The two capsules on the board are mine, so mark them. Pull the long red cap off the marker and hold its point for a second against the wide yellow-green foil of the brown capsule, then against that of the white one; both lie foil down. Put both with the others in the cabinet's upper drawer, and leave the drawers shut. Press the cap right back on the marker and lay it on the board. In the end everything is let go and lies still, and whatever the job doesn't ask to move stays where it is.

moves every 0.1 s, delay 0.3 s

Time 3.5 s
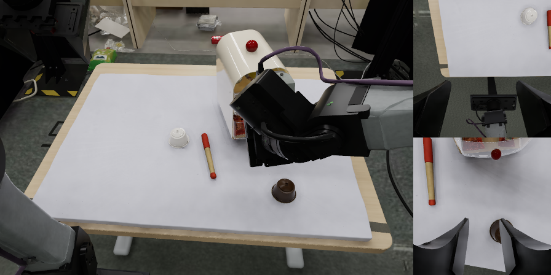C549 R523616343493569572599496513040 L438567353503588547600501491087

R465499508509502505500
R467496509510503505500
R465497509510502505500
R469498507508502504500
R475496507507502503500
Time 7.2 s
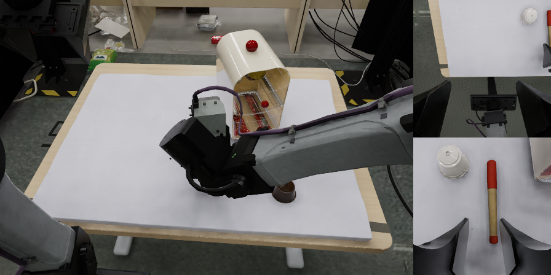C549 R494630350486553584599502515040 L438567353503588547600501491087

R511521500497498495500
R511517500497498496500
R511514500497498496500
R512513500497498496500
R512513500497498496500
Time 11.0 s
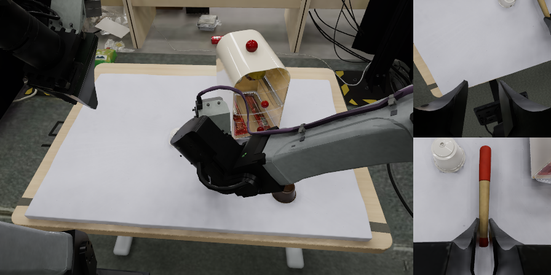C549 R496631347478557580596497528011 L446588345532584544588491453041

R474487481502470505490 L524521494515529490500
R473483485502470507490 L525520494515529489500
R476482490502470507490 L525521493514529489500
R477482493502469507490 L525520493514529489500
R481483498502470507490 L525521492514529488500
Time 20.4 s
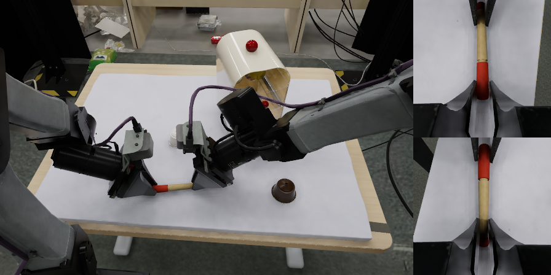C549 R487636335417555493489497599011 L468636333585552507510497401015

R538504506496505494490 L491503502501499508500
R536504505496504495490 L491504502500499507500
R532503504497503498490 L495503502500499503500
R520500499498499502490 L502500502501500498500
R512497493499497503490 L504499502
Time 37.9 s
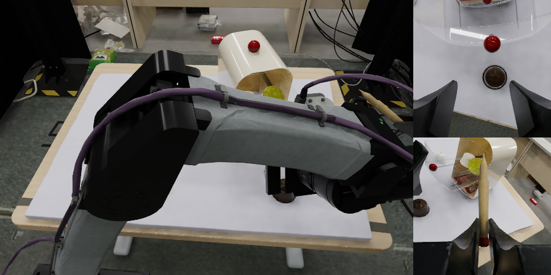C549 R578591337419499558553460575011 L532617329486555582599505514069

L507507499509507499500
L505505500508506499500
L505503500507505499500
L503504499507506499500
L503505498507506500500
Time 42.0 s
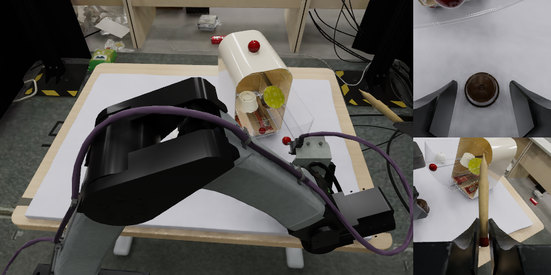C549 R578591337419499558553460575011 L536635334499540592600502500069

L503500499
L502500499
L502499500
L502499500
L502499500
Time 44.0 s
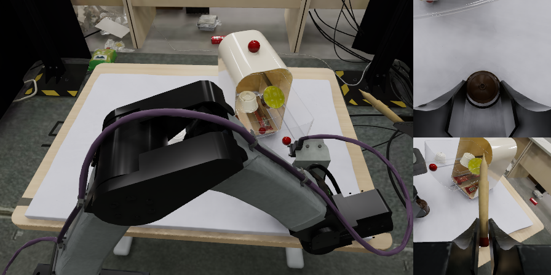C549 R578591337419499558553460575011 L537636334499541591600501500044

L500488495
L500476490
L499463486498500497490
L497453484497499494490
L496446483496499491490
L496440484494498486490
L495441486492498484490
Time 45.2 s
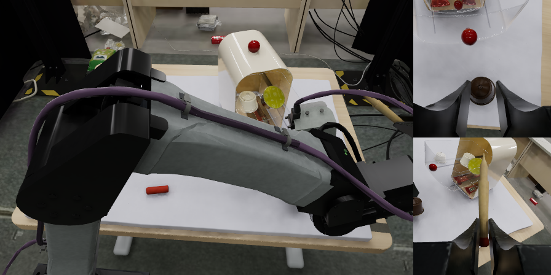C549 R578591337419499558553460575011 L539612328505549587598480506031

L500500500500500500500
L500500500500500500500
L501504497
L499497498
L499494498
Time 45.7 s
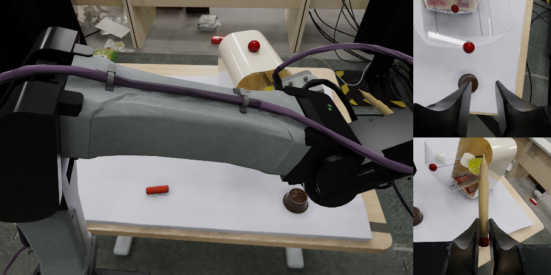C549 R578591337419499558553460575011 L538604328509555583595469510031

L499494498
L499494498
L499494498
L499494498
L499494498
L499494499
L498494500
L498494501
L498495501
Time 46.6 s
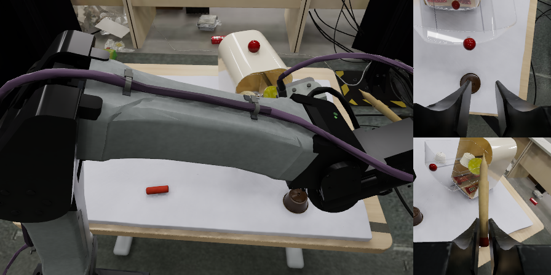C549 R578591337419499558553460575011 L539605328509555583595470509031

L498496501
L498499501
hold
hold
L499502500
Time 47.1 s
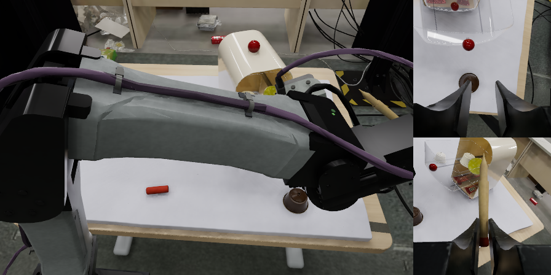C549 R578591337419499558553460575011 L539603328510554583594468509031

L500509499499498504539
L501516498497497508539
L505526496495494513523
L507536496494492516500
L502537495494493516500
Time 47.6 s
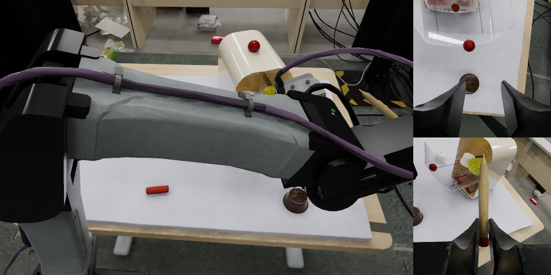C549 R578591337419499558553460575011 L539603328508555583595470511069

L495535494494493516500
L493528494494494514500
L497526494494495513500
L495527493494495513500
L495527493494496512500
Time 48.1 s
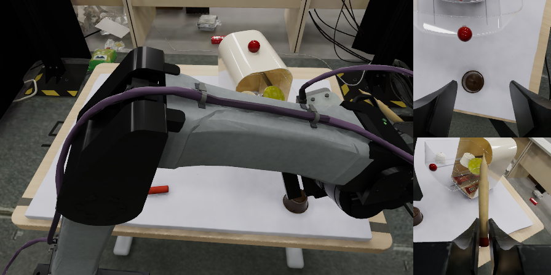C549 R578591337419499558553460575011 L542611327495558582597482519070

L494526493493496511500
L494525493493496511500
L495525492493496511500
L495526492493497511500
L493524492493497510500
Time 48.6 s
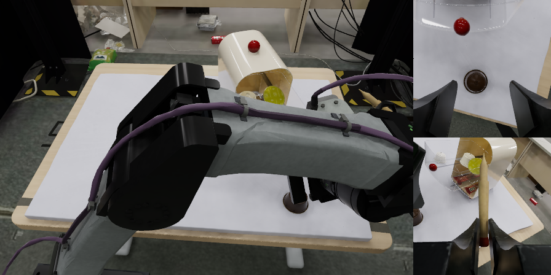C549 R578591337419499558553460575011 L543614327487558580597490523070

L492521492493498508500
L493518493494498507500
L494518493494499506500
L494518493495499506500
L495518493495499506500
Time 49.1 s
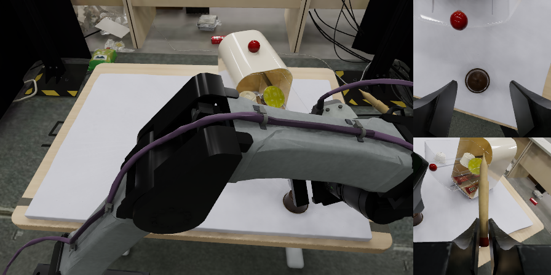C549 R578591337419499558553460575011 L543616327483559579597494525070

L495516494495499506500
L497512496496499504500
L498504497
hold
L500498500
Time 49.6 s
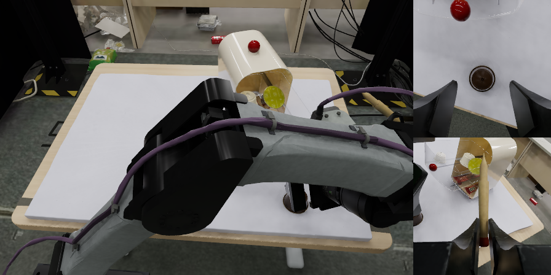C549 R578591337419499558553460575011 L541621325479561576597501526070

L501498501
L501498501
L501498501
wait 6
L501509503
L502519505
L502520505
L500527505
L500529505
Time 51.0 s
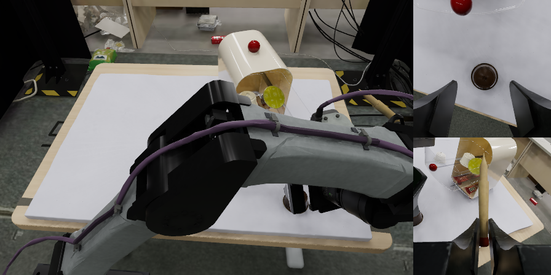C549 R578591337419499558553460575011 L542621325479562576596500526070

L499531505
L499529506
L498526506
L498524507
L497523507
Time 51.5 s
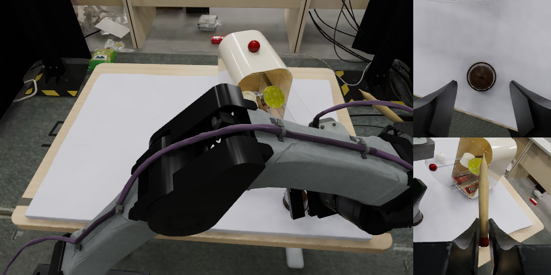C549 R578591337419499558553460575011 L542628325481562576597498526070

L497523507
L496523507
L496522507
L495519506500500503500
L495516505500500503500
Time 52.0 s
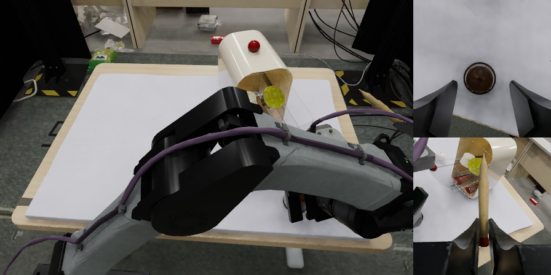C549 R578591337419499558553460575011 L543631326481562576597498526070

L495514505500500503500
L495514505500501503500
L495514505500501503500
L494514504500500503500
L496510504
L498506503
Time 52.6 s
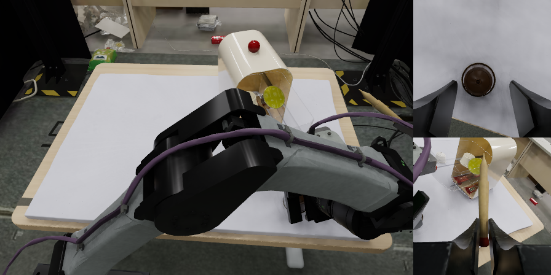C549 R578591337419499558553460575011 L542634326481562576597498526070

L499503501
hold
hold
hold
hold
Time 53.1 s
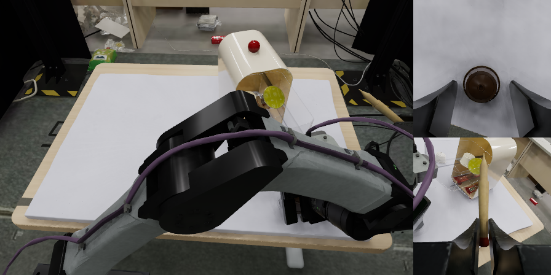C549 R578591337419499558553460575011 L542636327480562576597500526070

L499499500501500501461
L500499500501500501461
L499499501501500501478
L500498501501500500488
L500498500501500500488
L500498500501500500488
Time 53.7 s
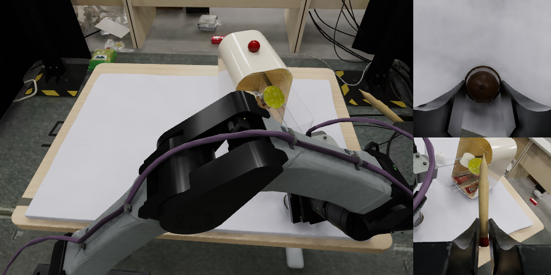C549 R578591337419499558553460575011 L542636327480562576597500526044

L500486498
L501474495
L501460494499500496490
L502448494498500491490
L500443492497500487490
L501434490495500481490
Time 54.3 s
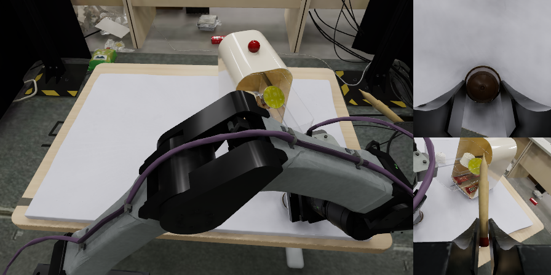C549 R578591337419499558553460575011 L541633327478561576597502526044

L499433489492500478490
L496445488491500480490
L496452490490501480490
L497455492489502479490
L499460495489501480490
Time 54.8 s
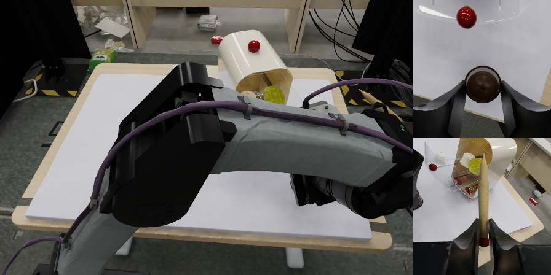C549 R578591337419499558553460575011 L541613326490566575595484526044

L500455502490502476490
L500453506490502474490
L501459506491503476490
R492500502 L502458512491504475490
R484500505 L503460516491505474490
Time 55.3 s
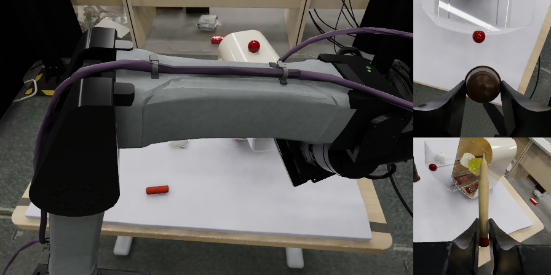C549 R578591337419499558553460575011 L536600328501573568590470531044

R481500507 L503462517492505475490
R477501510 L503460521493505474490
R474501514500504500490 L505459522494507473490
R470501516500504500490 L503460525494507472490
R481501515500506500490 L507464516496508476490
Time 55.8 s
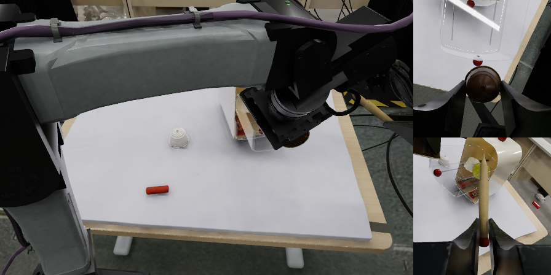C549 R570591338416499555551460576011 L531591339513578561582457537044

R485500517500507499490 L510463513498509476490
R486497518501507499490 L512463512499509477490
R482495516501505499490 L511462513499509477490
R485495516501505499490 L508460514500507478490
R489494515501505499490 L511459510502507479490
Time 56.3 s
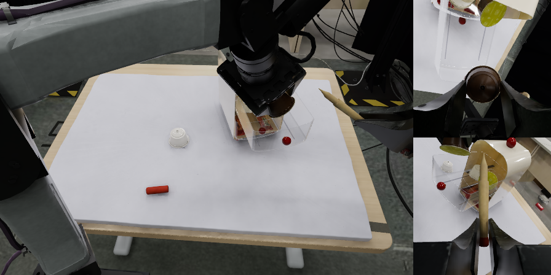C549 R560592341417500555551461577011 L527587348524580555575449541044

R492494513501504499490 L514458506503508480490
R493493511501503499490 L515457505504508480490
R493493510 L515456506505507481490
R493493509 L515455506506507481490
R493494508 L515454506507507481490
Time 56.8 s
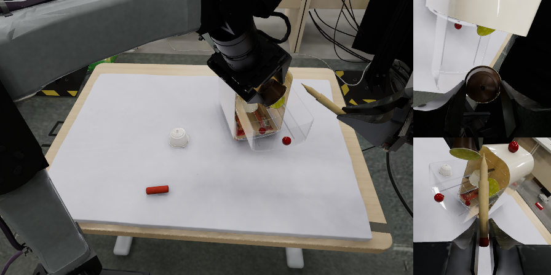C549 R555591344418500557552461576011 L524587354530581550571446546044

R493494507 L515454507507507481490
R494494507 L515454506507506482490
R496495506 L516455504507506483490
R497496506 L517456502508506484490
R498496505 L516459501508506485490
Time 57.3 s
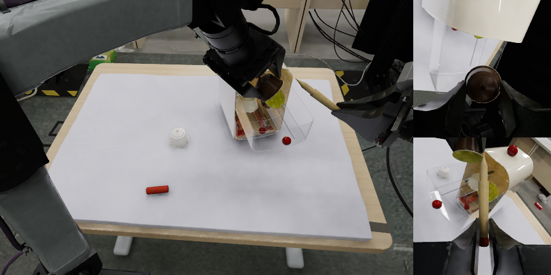C549 R553590345418501557553461576011 L523586357533581548568444547044

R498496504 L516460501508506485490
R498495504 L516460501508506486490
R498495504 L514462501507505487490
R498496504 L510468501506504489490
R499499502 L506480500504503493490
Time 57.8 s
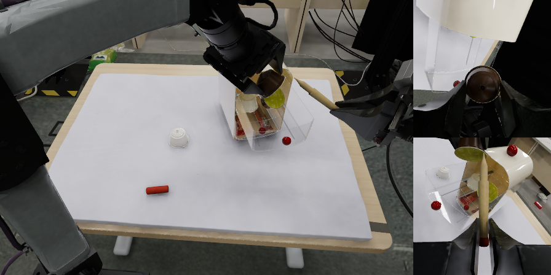C549 R552589346419501558553461575011 L525581357539578549566439544044

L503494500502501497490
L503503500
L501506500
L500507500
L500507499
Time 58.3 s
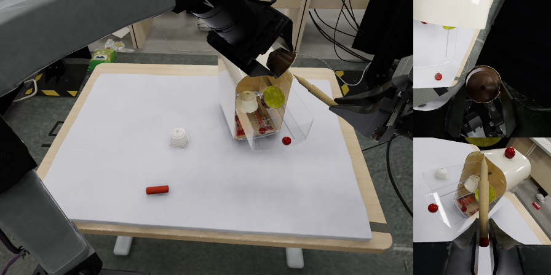C549 R552589347419501558553460575011 L527573357548571552561431539044

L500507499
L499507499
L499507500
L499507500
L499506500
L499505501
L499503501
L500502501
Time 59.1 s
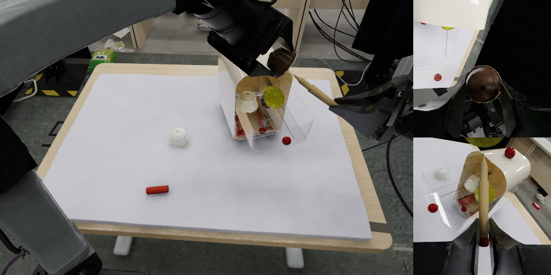C549 R552589347419501558553460575011 L527574357548571551561431539044

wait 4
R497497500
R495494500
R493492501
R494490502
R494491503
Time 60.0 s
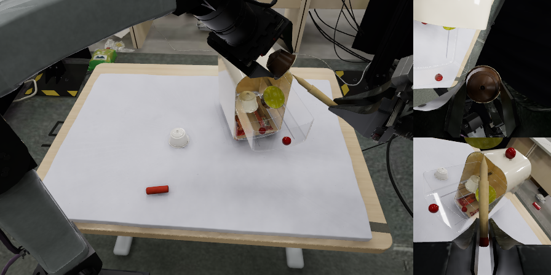C549 R551588346418501557552460575011 L527574357547572551561431539044

R495491503
R495492504
R495493504
R496493504
R497493503
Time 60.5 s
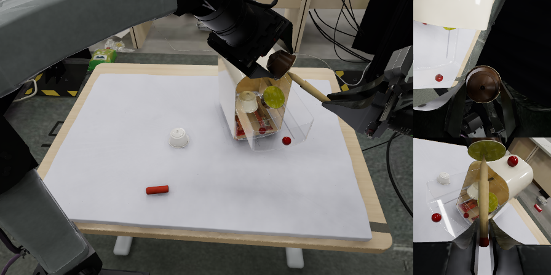C549 R548586347418501557552460576011 L527575358547572551562432539044

R498493503
R498493502 L501500498
R498493502 L501500498
R498493502 L501500498
R499493502503500501490 L501500498
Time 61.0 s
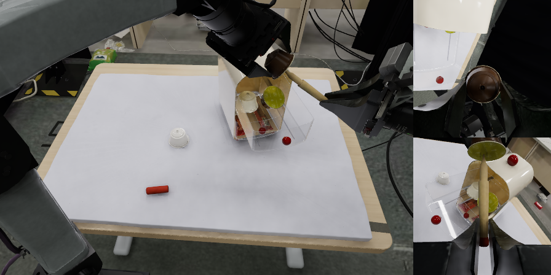C549 R547586347419503558553461575011 L527575358546572552561432540044

R499493502503500501490 L502500498
R499493501503500501490 L502500497
R499493501503500501490 L502500497
R499493501503500501490 L502500497
R499493501503500501490 L502500497
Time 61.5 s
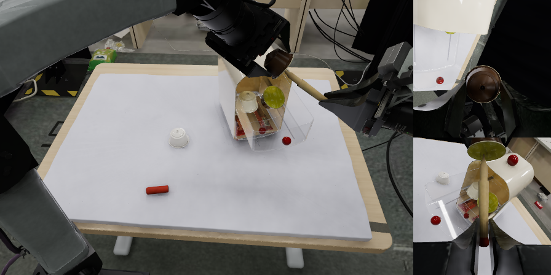C549 R547586348419503559553461575011 L526575359546572553561432540044

R500493501503500501490 L502500497
R500494501503500501490 L502500497
R500494501503500501490 L502500497
R500494501 L502500498
R500494500 L502500497
R500494500 L502500497
R499494500 L501500497
R499495500 L501501497
R499495499 L501501496
R499495499 L501501496
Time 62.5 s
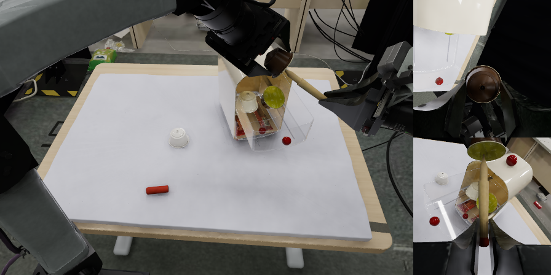C549 R547586348419502559554461575011 L527574359546571553561431539044

R499496499 L500502495
R499496499 L500502495
R499496499 L500502495
R507501496 L500502495
R515506494 L500502495
R528511489 L500505496499501504490
R537517483 L498507496500500508490
R531525480496497499490 L496507500500499509490
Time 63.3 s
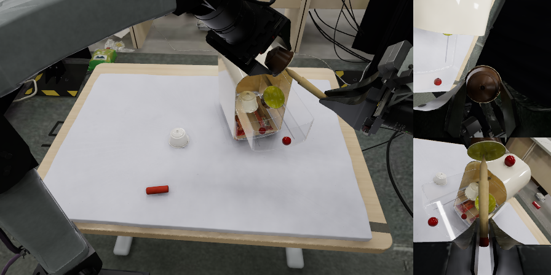C549 R549584349420499560555459573011 L527574359547571553560430539044

R530535478490496498490 L492506507503496513490
R532541476486495498490 L489502513507494515490
R534543477485496499490 L487501514509494517490
R531542476484495500490 L484503516511493520490
R526542475483494502490 L481505518511492522490
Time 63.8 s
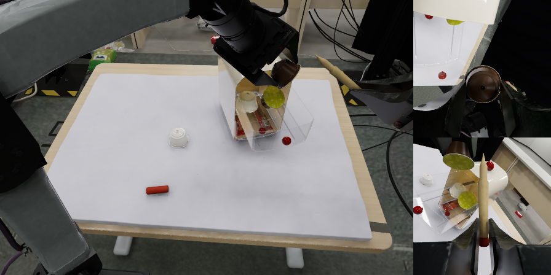C549 R565580346421492561556449565011 L530578355542576549567437539044

R522539476482495503490 L480504518511491521490
R517538477482495504490 L479505518512491523490
R513537479481495505490 L478504519512491524490
R510536481481496506490 L479502518511492522490
R504536484480497507490 L477503519512491524490
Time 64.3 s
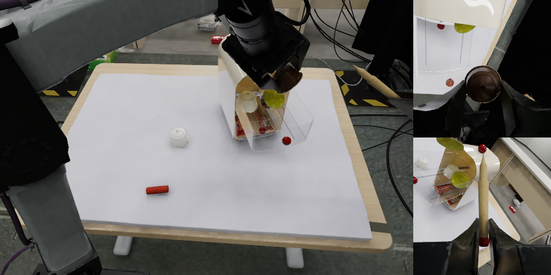C549 R576582342420495560552445565011 L530582356526579555577448537044

R499536487480498508490 L475503518512491525490
R499536490479499509490 L476501517512492523490
R500536491479500509490 L476501517511492523490
R500536491479500509490 L475500517511492523490
R501536492479501509490 L476498517511492522490
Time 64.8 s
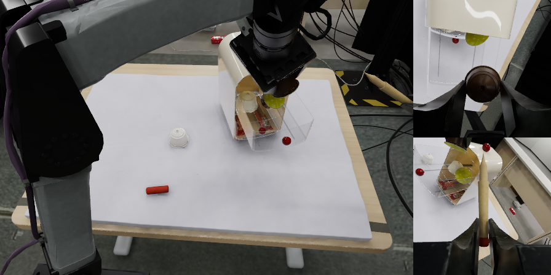C549 R578582339418496557549443566011 L530585357510578561584461536044

R501532493481501509490 L476498515511493521490
R500525496483501507490 L476497514510493519490
R500518497486500506490 L477494514509493515490
R500513498490500504490 L478491514508494512490
R500509499493500503490 L479491513508494510490
